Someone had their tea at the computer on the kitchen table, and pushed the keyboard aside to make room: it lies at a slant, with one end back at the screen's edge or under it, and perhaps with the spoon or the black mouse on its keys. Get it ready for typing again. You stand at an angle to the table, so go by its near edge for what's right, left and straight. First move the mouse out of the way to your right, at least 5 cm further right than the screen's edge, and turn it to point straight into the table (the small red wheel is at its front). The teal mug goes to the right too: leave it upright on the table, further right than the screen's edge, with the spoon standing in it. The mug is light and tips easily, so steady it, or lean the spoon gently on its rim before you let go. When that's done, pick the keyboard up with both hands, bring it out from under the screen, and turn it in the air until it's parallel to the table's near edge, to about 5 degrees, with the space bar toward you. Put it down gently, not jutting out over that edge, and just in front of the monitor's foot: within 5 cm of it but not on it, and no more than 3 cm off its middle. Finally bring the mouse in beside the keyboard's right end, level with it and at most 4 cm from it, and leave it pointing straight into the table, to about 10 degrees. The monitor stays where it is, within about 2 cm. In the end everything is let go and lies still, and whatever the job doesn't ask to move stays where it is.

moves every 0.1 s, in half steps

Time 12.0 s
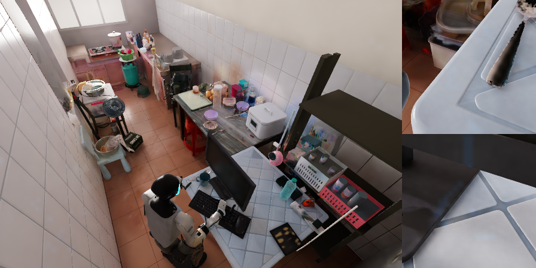C543 R551825419565514575576488437083e490811351 L473828468562520576578493438083e418817395

R511498459487492511500
R524494418475484522500
R532488391470482530500
R531484394470482534500
R534488389469486538500
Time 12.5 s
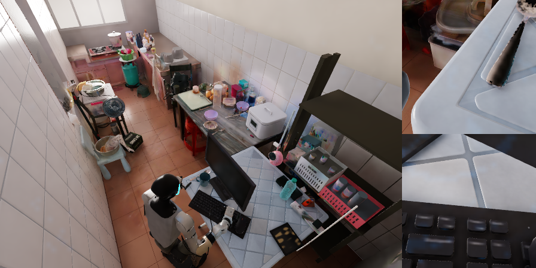C543 R556825400550541576586488450083e498804339 L473828468562520576578493438083e418817395

R540490387467490542500
R541494395471496542500
R537500405473502540500
R529500430482504531500
R524498446488506523500
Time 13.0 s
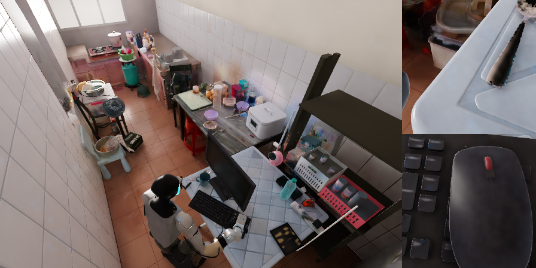C543 R563825381532568566590501455083e509791333 L473828468562520576578493438083e418817395

R514498469495506512500
R509496483498504506500
R507492491
R508492493
R510490493
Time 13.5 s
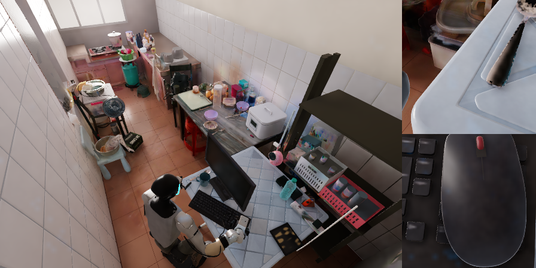C543 R563826378529571564589505455083e511789333 L473828468562520576578493438083e418817395

R510488495
R508490495
R506492498
R504496498
hold
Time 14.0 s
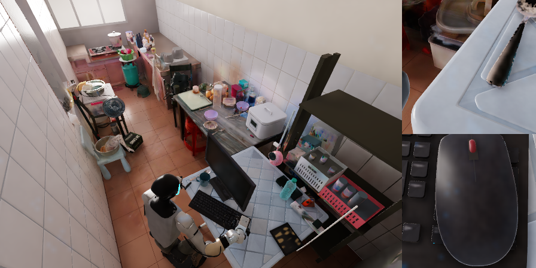C543 R564825378530571564589504454083e511788333 L473828468562520576578493438083e418817395

hold
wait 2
R505520512500494498500
R508542524500488498500
R506556522498488498500
R503560512494492500500
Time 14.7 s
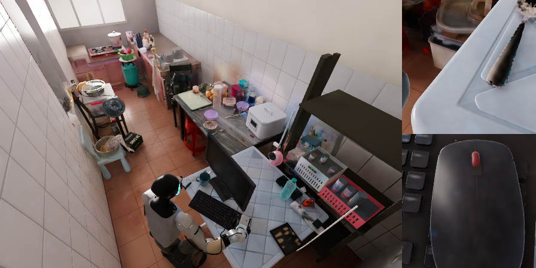C543 R566829382528569567591504458083e513790337 L473828468562520576578493438083e418817395

R501548508494496500500
R499538508
R496526502
R496516500
R498510500
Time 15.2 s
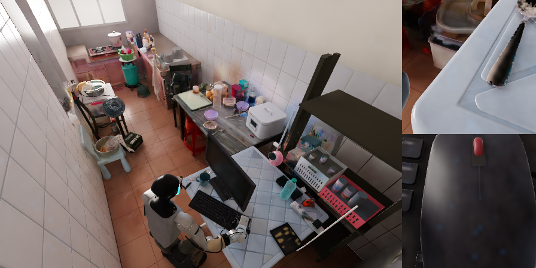C543 R566834383527569567591504459083e513792340 L473828468562520576578493438083e418817395

R496508502
R496508500
R496508500
R496506500
R498504500
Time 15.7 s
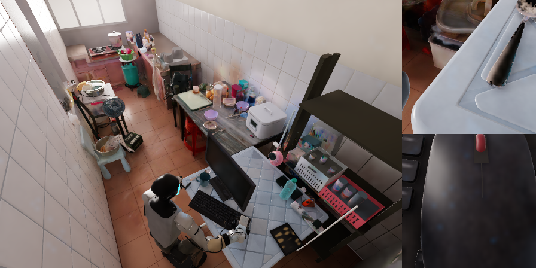C543 R566835383526570566591504460083e513792340 L473828468562520576578493438083e418817395

hold
R500500502500500500467
R500500502500500500467
R500500502500500500481
R498500502500500500489
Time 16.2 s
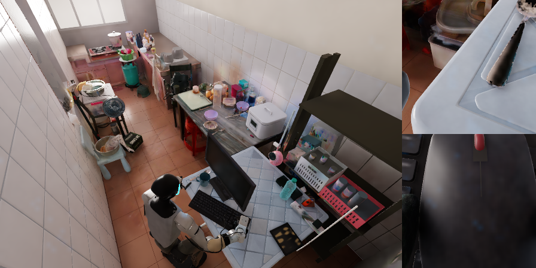C543 R566835383527570566591503459061e513792340 L473828468562520576578493438083e418817395

R498500502500500500489
R498500502500500502489
R499480486500504498490
R500462472498510496490
R500456444495522490490
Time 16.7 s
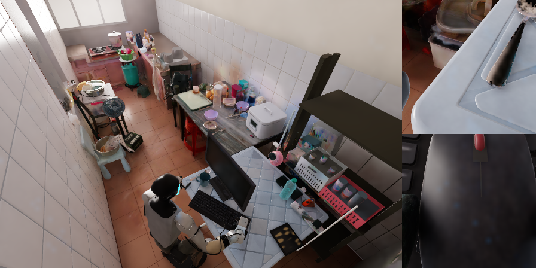C543 R565834378529573562590502456061e511792336 L473828468562520576578493438083e418817395

R503454430497530484490
R500466412497538484490
R499472406499542486490
R497484402501546492490
R493496398504548500490
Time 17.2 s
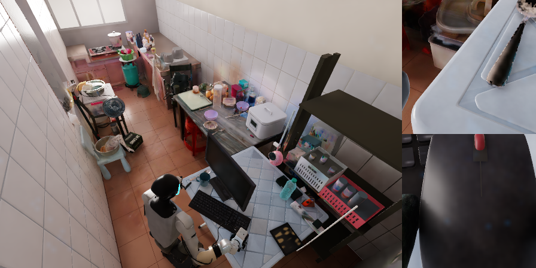C543 R562832358550573547572495431061e500792325 L473828468562520576578493438083e418817395

R489508403507548508490
R487516405507546512490
R489522429505534510490
R492526444502524506490
R496524466500514502490
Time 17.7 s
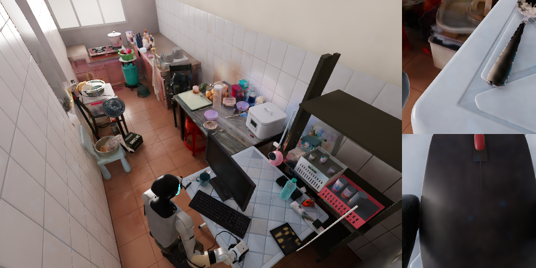C543 R559837344555575537553503415061e493794323 L473828468562520576578493438083e418817395

R500522476498508500490
R501512484
R499508486
R499504488
R497504488
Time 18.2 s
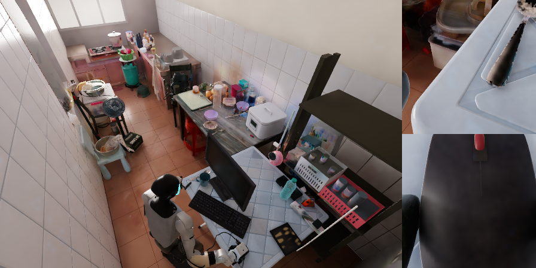C543 R560838343556574536551503414061e493795323 L473828468562520576578493438083e418817395

R497504488
R497504488
R497504488
R497504490
R497504492
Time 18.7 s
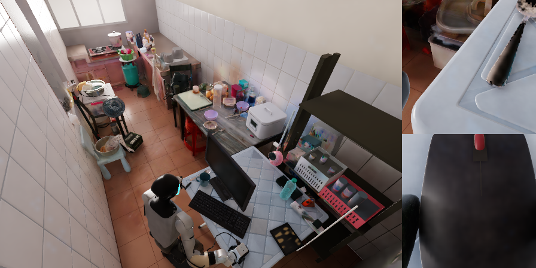C543 R560839342556574536551503414061e492795323 L473828468562520576578493438083e418817395

R497502492
R498502494
R498502496
hold
hold
R500500500500502500519 L500500500500500500460
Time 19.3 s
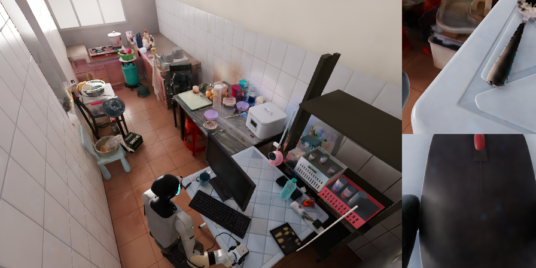C543 R559839341556575535550502414064e492795323 L473828468562520576578493438076e418817395

R500500500500500500519 L500500500500500500460
R500498504502498498513 L500500500500500500469
R505492508 L500500500500500500488
R504494506
R502496506
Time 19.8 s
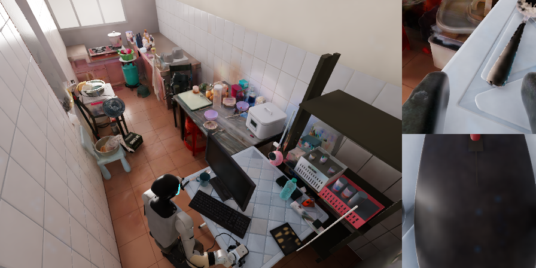C543 R559839341556575534550502413079e492795322 L473828468562520576578493438038e418817395

R502496504
R502498502
R500468502
R496438500
R491422515504494500500 L508498503497508508500
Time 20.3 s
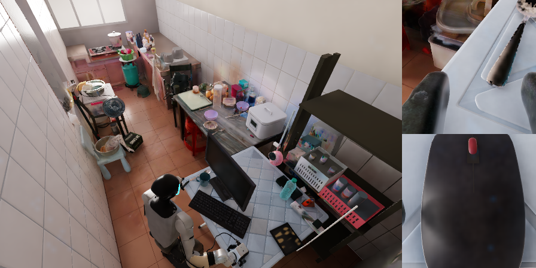C543 R559833340556575534551501414079e492793321 L473828468562521575578493437038e418817396

R486424531506490500500 L515496507491514517500
R479440566510478499500 L519494511487520521500
R468452592512470499500 L519494511485520521500
R462462615514460499500 L517498511486520523500
R459466627514456497500 L515498509486520523500
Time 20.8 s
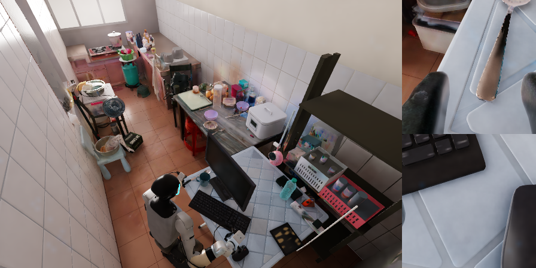C543 R554821357550571551567506426079e494791321 L478827470568537563568500427038e419817407

R455472632514454499500 L515498509486520523500
R453476634514454499500 L515498509486520523500
R453476632514454499500 L515498509486520523500
R451478630512454499500 L517502507484520523500
R456482615510458501500 L516506505483520521500
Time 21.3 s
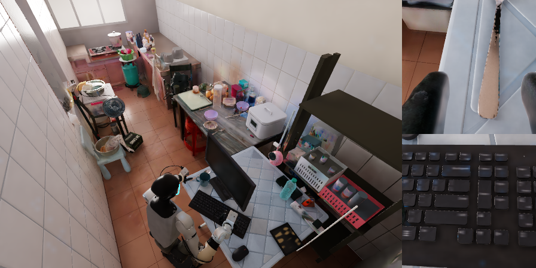C543 R545813387530561573589510455079e502793328 L482825473570553549556503417038e422813421

R459488601508462501500 L514506503485518519500
R469494572506472504500 L508506501489512515500
R478498552504480502500 L506504502493508511500
R488502527502490502500 L502502502496504506500
R493502513 L500498504
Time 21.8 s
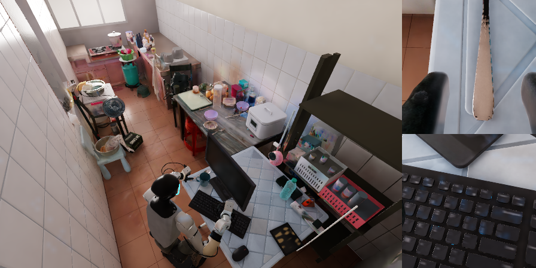C543 R540811400517558579595511471079e508793334 L483826473568562540549502413038e423810427

R498502504 L500496504
R498500504 L500492506
R498500504 L500492506
L500494504
hold
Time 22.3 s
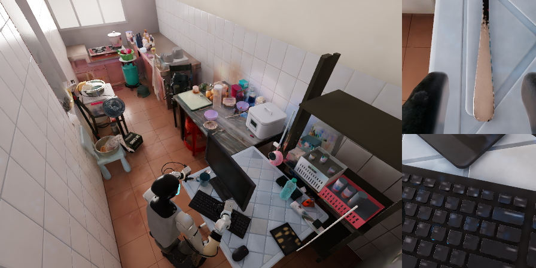C543 R540811401517558579595511472079e508793334 L484826473568562539549502413038e424809428

hold
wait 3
L508526505
L519550509500502500500
L523560510
L521556511
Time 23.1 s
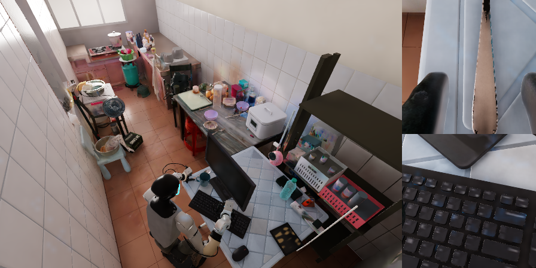C543 R540811401516558580595511472079e508793334 L486833475568562538548501412038e425810427

L517542509
L517532507
L512516503
L508506499
L502504496
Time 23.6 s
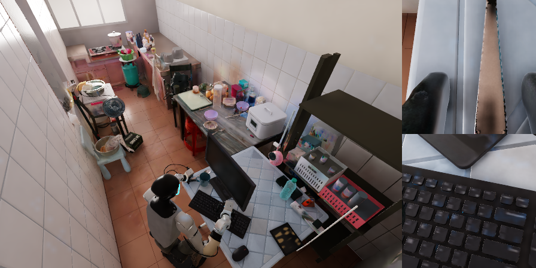C543 R540811401516558580595511472079e508793334 L488838477569562539548502412038e427810427

L502504496
L502504496
L502504496
L502504496
L502504496
L500504496
L500504498
L500504498
L500504498
L498504498
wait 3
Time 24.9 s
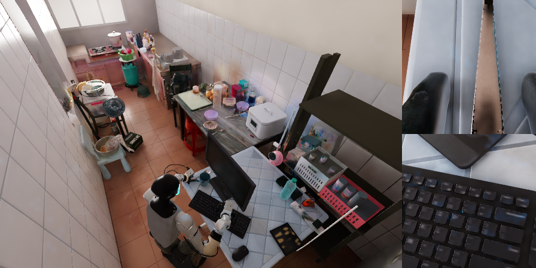C543 R540811401516558580595511472079e508793334 L489838476569561539548502412038e427810426

L498502498500500500461
L498502498500500500461
L498502500500498502476
L496502502500498502487
L496502502500498502487
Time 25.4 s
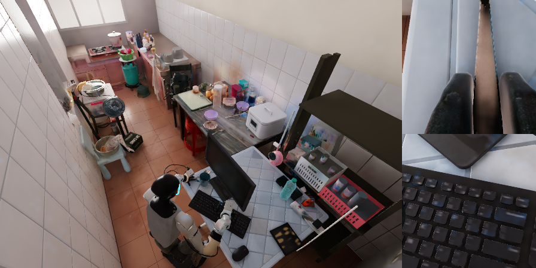C543 R540811401516558580595511472079e508793334 L489838476569561539548502412013e426810426

L498500502500500500487
L481480493
L465460482
L458440479504504500490
L463422485510508497490
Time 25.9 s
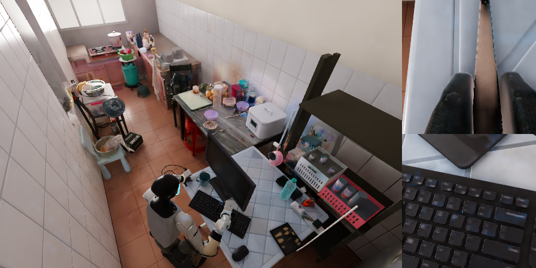C543 R540811401516558580595511472079e508793334 L482835472566565538547504412013e421810426

L472404506526518498490
L477402520536528503490
L478402534547538509490
L486402535553546510490
L492400535557550512490
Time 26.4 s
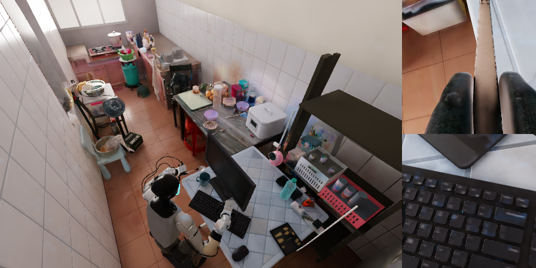C543 R540811401516558580595511472079e508793334 L474817477569561539523533409013e410801433

L491400537559550514490
L496408530559550514490
L502416524559550514490
L515428511557552516490
L520434505557552518490
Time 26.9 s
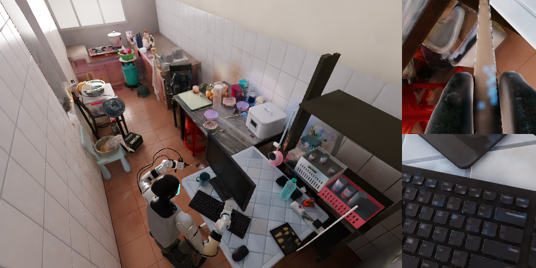C543 R540811401516558580595512472079e508793334 L473803482575556536485568428013e404789439

L526442496557552518490
L526446494557550518490
L526448492556550520490
L524450494556550522490
L522454494556550522490
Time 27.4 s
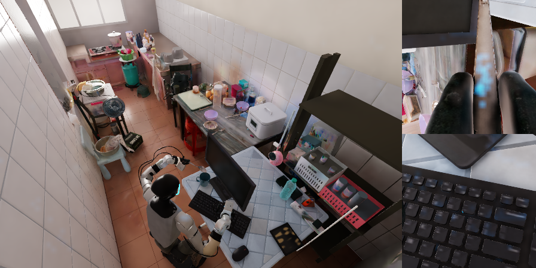C543 R540811401516558580595512472079e508793334 L480793481579554529453584472013e408783443

L522456494556550522490
L510470495537534513490
L502486496517516507490
L500490498504506500490
L500482500
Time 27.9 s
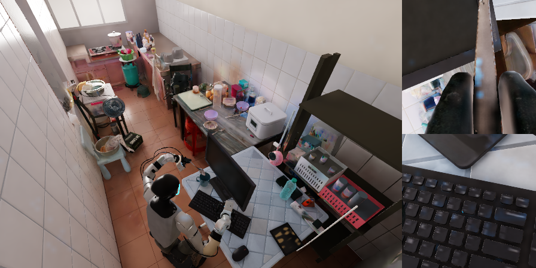C543 R540811401516558580595512472079e508793334 L481791480578557525441581498013e411780445

L500480500
L502478500504502494490
L502478502504500494490
L500480502
L500486502
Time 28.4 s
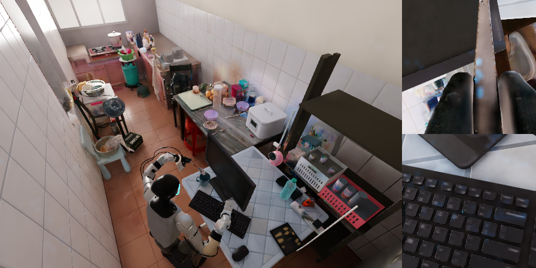C543 R540811401516558580595512472079e508793334 L481790480579556525443582499013e411779445

L500490500
L500496500
hold
hold
hold
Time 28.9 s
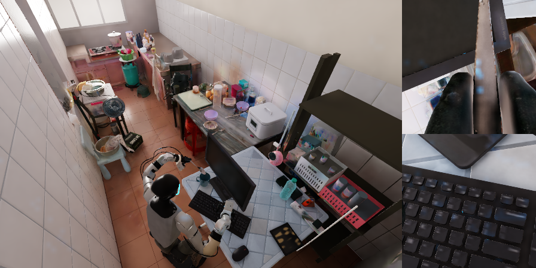C543 R540811401516558580595512472079e508793334 L482789480580555525444583500013e412779445

hold
L515512491505500512490
L531524484510500521490
L540536477514502531490
L540546475515502535490
L536548477517500535490
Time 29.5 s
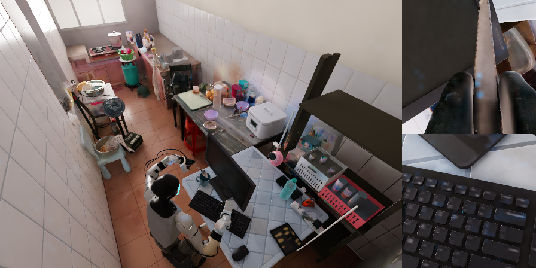C543 R540811401516558580595512472079e508793334 L489792476572563529432573507013e417780447

L535548479517500535490
L529552482517500535490
L525552486516500533490
L519550489516500531490
L519546489516500527490
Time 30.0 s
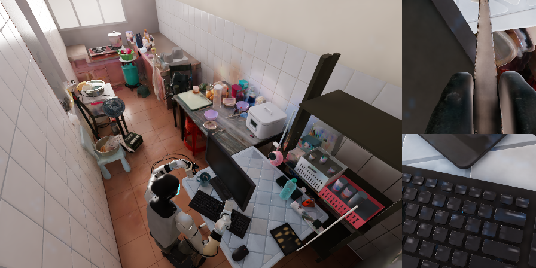C543 R540811401516558580595512472079e508793334 L495801472557574536419556514013e426781447

L514540493514500523490
L512534495512500521490
L506522498507500514490
L504514498505500508490
L500508500504500506490
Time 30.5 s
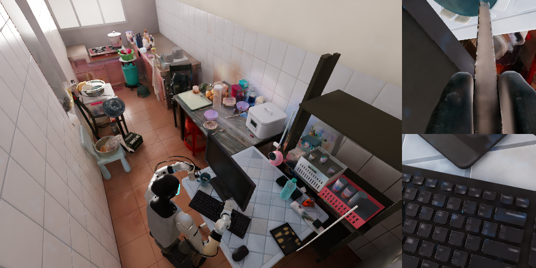C543 R540811401516558580595512472079e508793334 L496806471551576540414548517013e430782447

L502508498
L502506498
L504506498
hold
hold
